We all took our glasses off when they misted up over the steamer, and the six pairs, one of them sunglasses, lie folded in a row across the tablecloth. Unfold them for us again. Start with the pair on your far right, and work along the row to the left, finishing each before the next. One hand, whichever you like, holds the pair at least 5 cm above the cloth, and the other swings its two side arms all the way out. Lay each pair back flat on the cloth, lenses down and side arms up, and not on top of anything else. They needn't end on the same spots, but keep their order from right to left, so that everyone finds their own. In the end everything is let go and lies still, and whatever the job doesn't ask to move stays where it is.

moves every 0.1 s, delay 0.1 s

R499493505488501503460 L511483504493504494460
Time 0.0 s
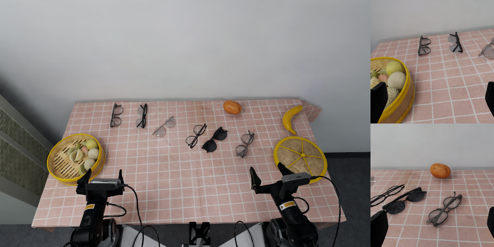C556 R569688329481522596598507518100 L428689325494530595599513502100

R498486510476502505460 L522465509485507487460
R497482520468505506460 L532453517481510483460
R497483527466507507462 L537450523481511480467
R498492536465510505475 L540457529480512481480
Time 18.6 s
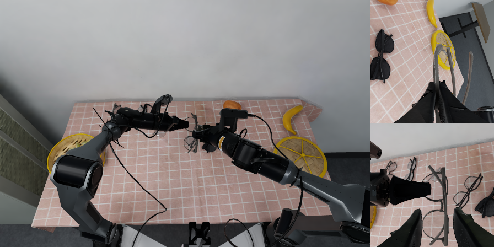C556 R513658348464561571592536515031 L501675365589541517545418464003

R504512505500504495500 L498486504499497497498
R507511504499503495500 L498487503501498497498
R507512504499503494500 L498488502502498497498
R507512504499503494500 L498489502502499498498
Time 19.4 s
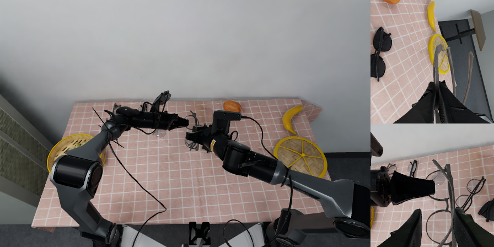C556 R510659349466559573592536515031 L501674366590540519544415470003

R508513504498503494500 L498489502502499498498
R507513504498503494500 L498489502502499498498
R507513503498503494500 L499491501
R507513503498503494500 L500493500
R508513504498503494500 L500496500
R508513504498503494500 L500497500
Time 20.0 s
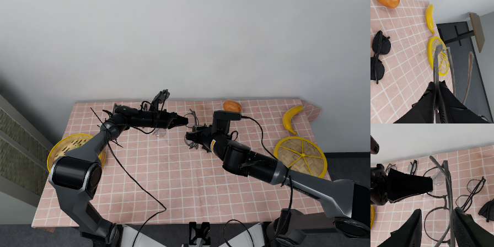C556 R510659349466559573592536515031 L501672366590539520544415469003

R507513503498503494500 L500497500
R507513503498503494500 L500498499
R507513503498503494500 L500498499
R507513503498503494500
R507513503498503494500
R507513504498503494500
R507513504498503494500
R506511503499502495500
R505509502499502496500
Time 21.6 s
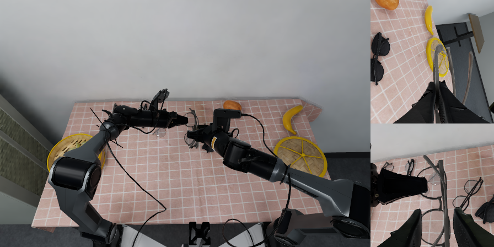C556 R512661353464562570592534517031 L500672367589539522544416468003

R495518520495488501500 L493510510505497507498
R497509508498494500500 L496507504503499504498
R499506503 L497505503502499503498
R500506503 L498505503502499502498
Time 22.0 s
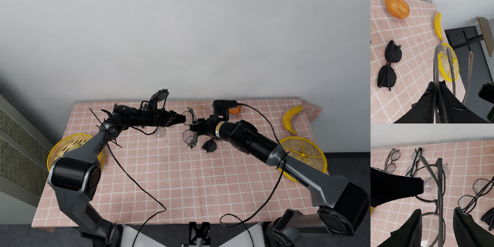C556 R510666359454565561589537527031 L498673369587542526549420466003

R501506503 L498505503
R501506503 L498505502
R501506502 L498505502
R501506502 L498505502
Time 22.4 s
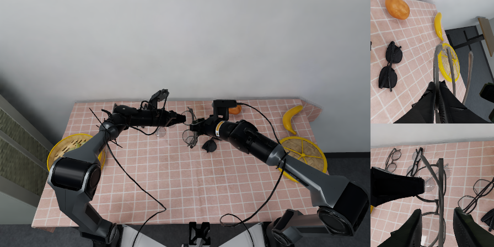C556 R510665359454565561589537528031 L498673370587543526550421465003

R501507502 L498505502
R501507502 L498505502
R501507502 L498504501
R501507502 L499503501
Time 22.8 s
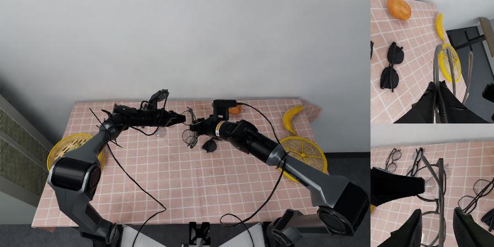C556 R510665359454565561589537528031 L498674370586543527551421465003

R501507502
R501506502
R501504501
R501503501
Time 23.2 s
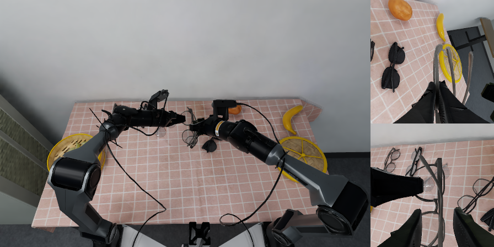C556 R510666360454565561589537527031 L498674370586543527551422465003

R501503501
R501503501
R501503501
R501503500
R501503500
R500502500
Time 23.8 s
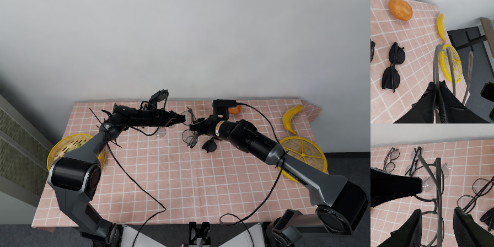C556 R510667360455566560589537527031 L498674370586543528551422465004

hold
R500502500
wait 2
R496508507
R491515515500499500500
R487520520
R485520522
R488513517
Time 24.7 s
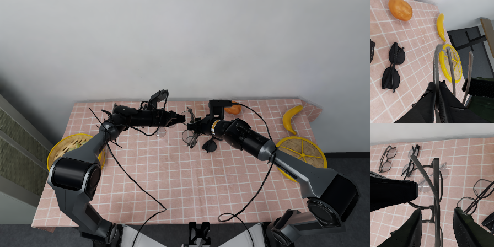C556 R508673364455567559589536527031 L498674370586543528551422465004

R491507512
R493503509
R494503508
R510506510501500501486
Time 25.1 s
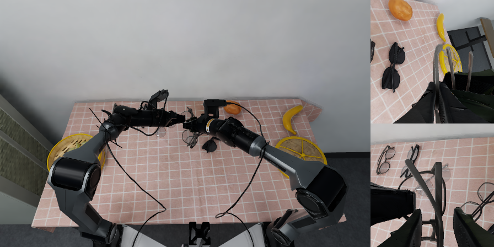C556 R505677368454567559589537527031 L498674370586543528551422465004

R525510512501500500486
R522509508500500500492
R516506504
R519505498496503497500 L500500496505505503498
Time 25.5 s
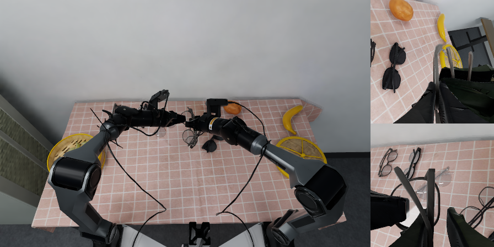C556 R506678371451564559587540529018 L498674370585544528551422465004

R521504492492504496500 L501501494511509505498
R523504487489505496500 L502501491516512506498
R523504485487506496500 L502501490518514507498
R522503485487506497500 L500502490519515508498
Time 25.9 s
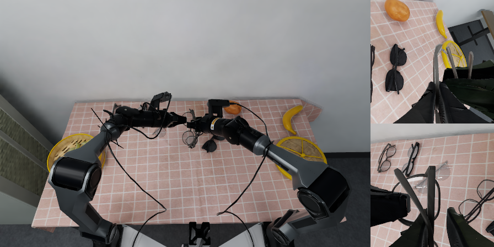C556 R508678367452568556588540527018 L499675369586544526552428453003

R522501485487506498500 L500503489519515508498
R522497486488507500500 L500502488519516507498
R522493488490508500500 L500503489518516507498
R517488491492508501488 L499503489517515507498
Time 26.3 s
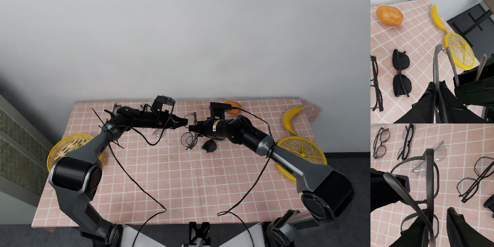C556 R510678361454575547589542520018 L500675367586545523548442434003

R512485494494508501488 L498504490516514507498
R509483496496509501495 L496507490516513508498
R508481497497509501500 L494509491516513508498
R509480497496508502500 L493511493519513510498
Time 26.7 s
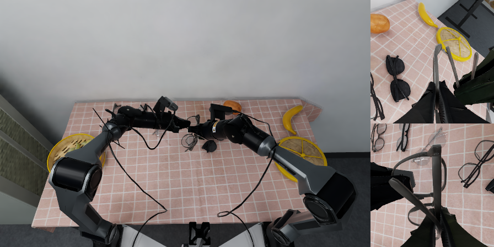C556 R509677356455579542589544513005 L503673363588543518539453421004

R511479496495508504500 L492515495520513511498
R512479495494507505507 L491518497522513512498
R512479493493508507500 L489521498523514512498
R513479492492508508500 L488523499524514513498
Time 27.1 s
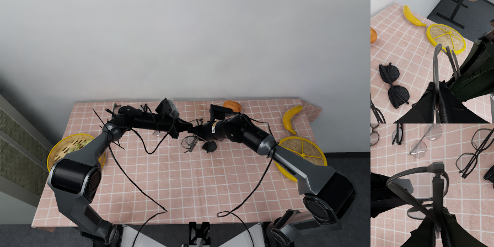C556 R510677353457583536590543508006 L505671359590542512527467410004

R514478492492508508500 L488524500525514513498
R515477492492508509500 L487525500525514513498
R515476491493508509500 L486526499526514513498
R514475496496508508500 L485525502520510513498
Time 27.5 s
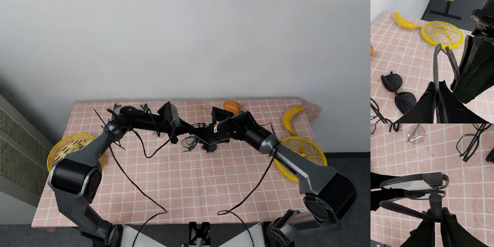C556 R510678349454585527588547502007 L506671356590542508515486402004

R514476500499507506500 L483526505515506512497
R513476503501507505500 L482528507510503512497
R513476504503507504500 L482529508507502511497
R523460500511505503526 L482526510495495509497
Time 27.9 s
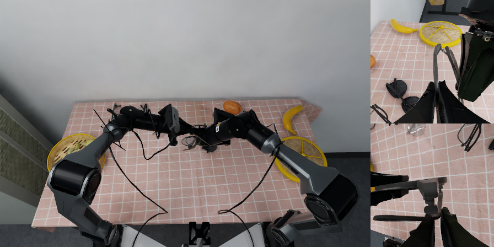C556 R510677347452585523587550498006 L507670355590543507509498400004

R533444495520503502526 L482524513484488506497
R539438493525500501515 L486518512475483502498
R538448492524497499500 L498500509469480494498
R538470490519498498500 L501494508468480491498
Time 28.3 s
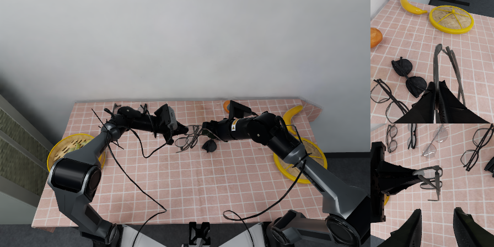C556 R519659346449575541584554506031 L501677359586550512522485404004

R538485489517499497500 L502492509467480490498
R524500495515502496500 L501492510467480489498
R511508502514504495500 L501492510467480489498
R488513513513507493500 L501491510468481489498
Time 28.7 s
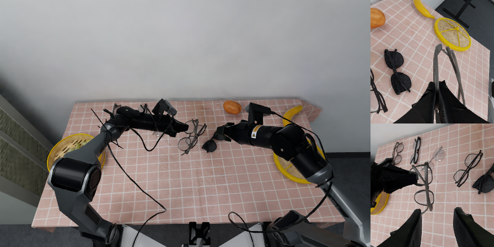C556 R529655344450567554585550516032 L501675362588546514538451421004

R472516520512508492500 L501491510467481489498
R460518518512509491500 L500491511467481488498
R457521513511508490500 L500491511467481488498
R471514507508506494500 L500493509478487491498
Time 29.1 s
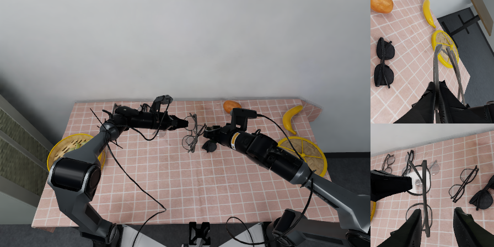C556 R519661349461564566590540515032 L501673364589541518545424452004

R488505505505504497500 L501496506488493495498
R501498503502503499500 L501498503495497497498
R504498502 L501498502497499498498
R504498501 L501498502
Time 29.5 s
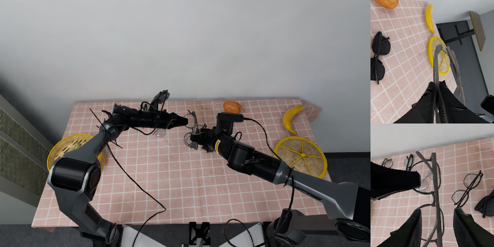C556 R513664350464562570592537515032 L500672365590539520544416467004

R504499501 L501499502
R504499501 L501498502
R504499501 L501498502
R503499501 L502497501
R503499501 L502497501
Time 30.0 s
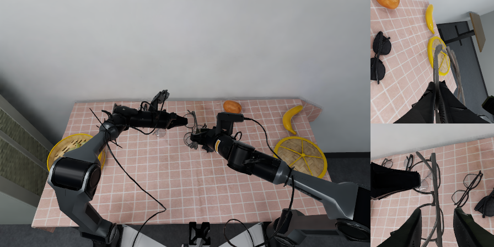C556 R513664350465562570592536514032 L500672366590539520544416468004

R503499501 L502497501
R502499501 L502497501
R502499501 L502497501
R502499501 L502497501
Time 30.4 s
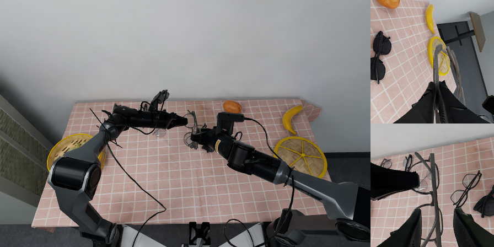C556 R514664350465562570592536514032 L500672366590539520544416468003

R502498501 L502497500
R502499501 L501497499
R502499501 L501498499
hold
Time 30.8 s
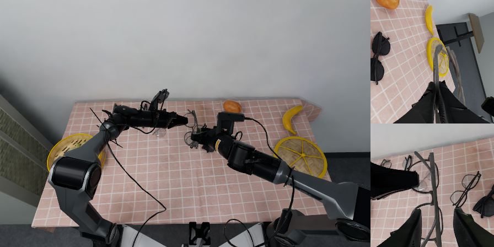C556 R514663350466562571592536513032 L500672366590539520543415469003

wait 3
R496503521498491500500 L495505507505497505498
R492508534495483500500 L490511516509494510498
R489506534496482501500 L490510515509495509498
R489502518498488503500 L492507509507497506498
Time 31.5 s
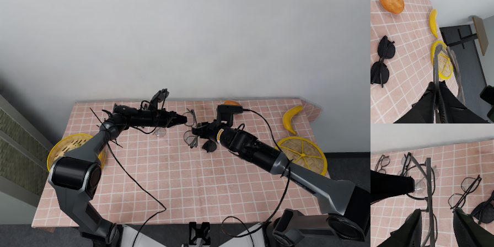C556 R514665357461565565592534520032 L499673369588541524547418468003

R492498506500494503500 L496503504504499504498
R495496502501498503500 L497502502503500503498
R496496501 L498501501502500502498
R497496502 L498501501502499502498
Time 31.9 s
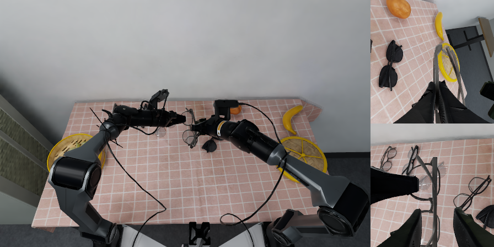C556 R512666360456566560590535526032 L498674370587543526550420466003

R497496502 L498501501502499502498
R497497501 L498501501502499502498
R497497501 L497501501
R497497501 L497501501
R497497501 L498501501
R497497501
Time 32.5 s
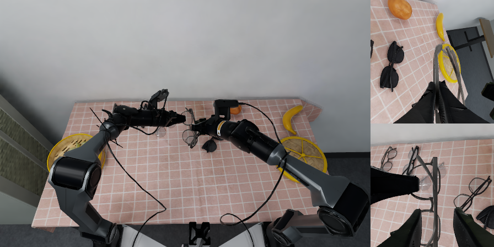C556 R512666360456566560590536527032 L498674370586543527550420466003

R498498501
hold
L498500500
hold
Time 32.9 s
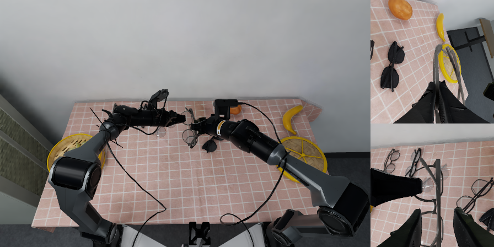C556 R511665360454565561589537527032 L498674370586543527551421466003

hold
hold
hold
hold
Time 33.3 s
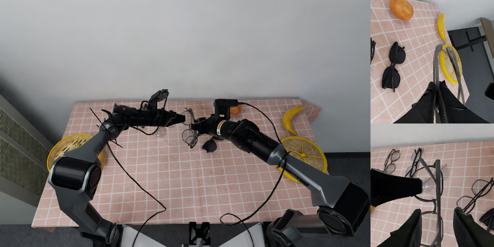C556 R511665360454565561589537527032 L498674370586544527551421466003

hold
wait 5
R496507508499499499500
R492513517498499499500
R487518522
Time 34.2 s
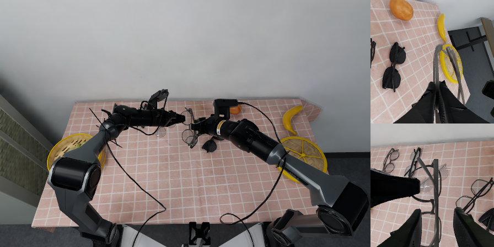C556 R511667361455566560589537527032 L498674370586544528551422465003

R484519524499499500500
R486513518
R490507513
R492502510
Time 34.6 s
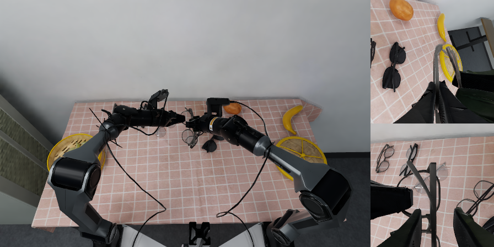C556 R507675367455568558589536527032 L498674370586544528551422465003

R493501509
R507505511502498499485
R521509512504496497485
R519507509503497498493
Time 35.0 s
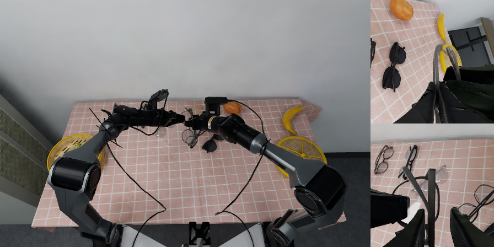C556 R506676370454567558589536529022 L498674370585544528552422465003

R516506505
R519505499496502496500 L500501496506506502498
R521504494492504496500 L501502493512510504498
R523504489489505496500 L502502491516513506498
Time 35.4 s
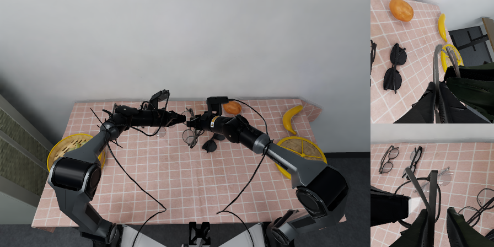C556 R507676370450565557587537533018 L498674370585544528552424461003

R523504487487506496500 L501503490517514507498
R523501486487507497500 L500504490518515507498
R523498487487507498500 L499504491519515508498
R518495487488508499488 L498505491519514508498
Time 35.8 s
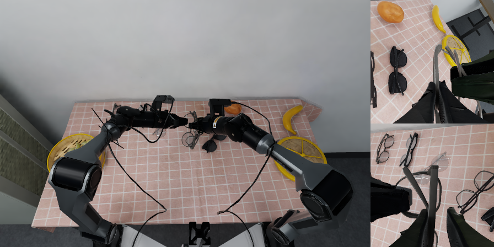C556 R509676364453572550588539527018 L500675367586545523549436441003

R513492488489509500488 L497505491518514508498
R510490491490511501495 L497505491518515507498
R508489492491511502500 L497506490519515507498
R509487492491510502500 L497508492520515508498
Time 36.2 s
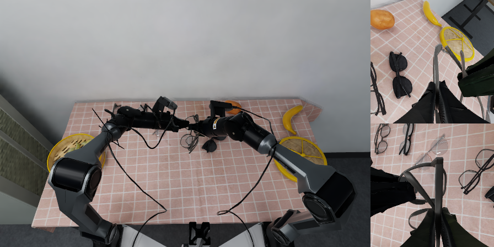C556 R509675358454578543589543517006 L502674364587545519542451424003

R510486492491509503500 L496511494521515509498
R511487491491508504506 L494514495521515510498
R512487491490508505500 L493516495523515511498
R513485491491508506500 L493517495523515511498
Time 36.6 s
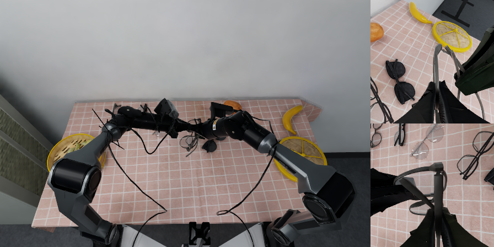C556 R510675354456582536589544508006 L503673361588545515531469410003

R514483492492507506500 L494517495522515510498
R514484493493506506500 L494517494519515509498
R514484494494506506500 L494516493518515508498
R513485499497505505500 L494516494511510507498
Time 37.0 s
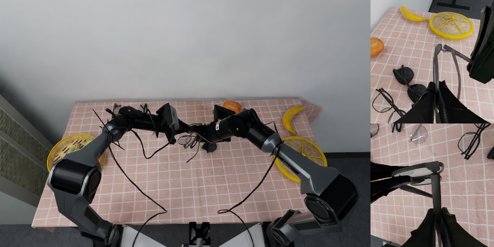C556 R511675348453584525587549499005 L503674359587548512516496401003

R512485504500505503500 L493515497505506506498
R511485508503506502500 L493515498501503505498
R511486510503506502500 L493514499499502505498
R521469505511504501527 L493512502489495502498
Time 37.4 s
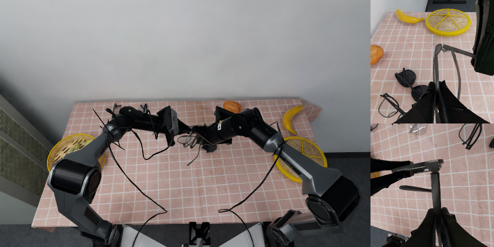C556 R511675346451584521586551497005 L503674358587548511510504401003

R531452500519503501527 L493509505479488499498
R536444497524500501516 L495505507471483495498
R535449495524498500500 L499499508468480492498
R535467494521499499500 L501496509466480490498
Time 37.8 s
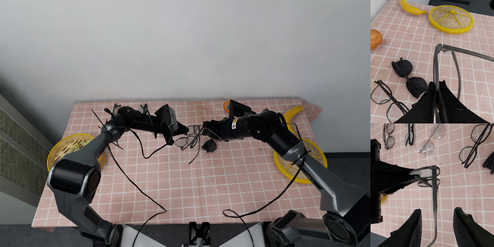C556 R521658346448575541584554507032 L501676359586550512524483404003

R536481491519499498500 L501496510465479490498
R523497497516502496500 L501495511465479489498
R510507504514505495500 L501495511466480489498
R487513515513507493500 L500495512466480489498
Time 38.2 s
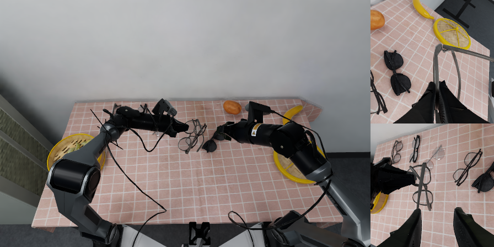C556 R529655345450568553585550515032 L501674361588546514538453420003

R470516522512508492500 L500495513466480488498
R458519520512508491500 L499495513466481488498
R454523516511508490500 L499495514466481488498
R470514509508506494500 L500498511476487491498
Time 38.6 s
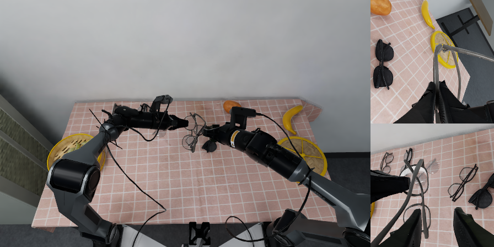C556 R519662350461566565591540514032 L501671364589541518544425451003

R486503505505504498500 L500499508486492495498
R499496503503503499500 L501501506494496497498
R501496502 L501501505496498498498
R502497502 L501501505497498498498
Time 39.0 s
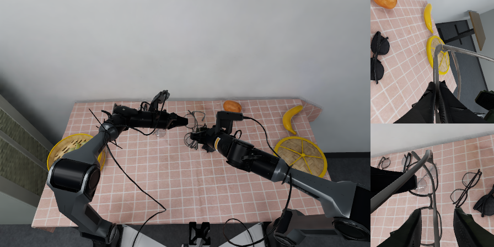C556 R513665351465563569592536513032 L500671365590539520544417466003

R502497502 L500501504497498499498
R501498502 L501501504498499499498
R502498502 L501501504
R502498502 L500502504
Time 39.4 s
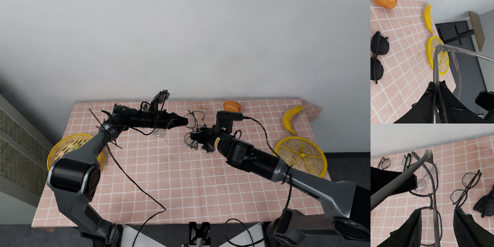C556 R513665351465563569592536513032 L500671365590539520544416467003

R502497501 L501501504
R502497501 L501501504
R502498502 L501501504
R501497502 L501501504
R501497502 L501501504
R501497502 L501501504
R502498501 L500499503
R502498501 L500498502
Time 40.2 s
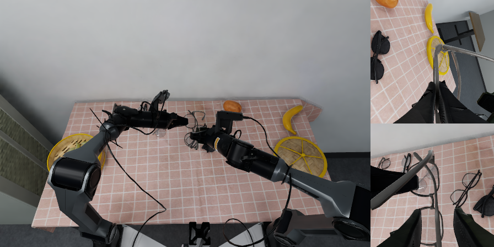C556 R513664351466563569592536513032 L501672365590539519544416468003

R502498501 L500498502
R501498501 L500498502
R501498501 L500498502
R501498501 L500499502
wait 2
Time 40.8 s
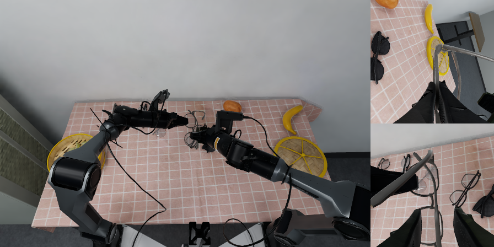C556 R514664351466563570593536513032 L501672366590539520543416468003

hold
hold
hold
hold
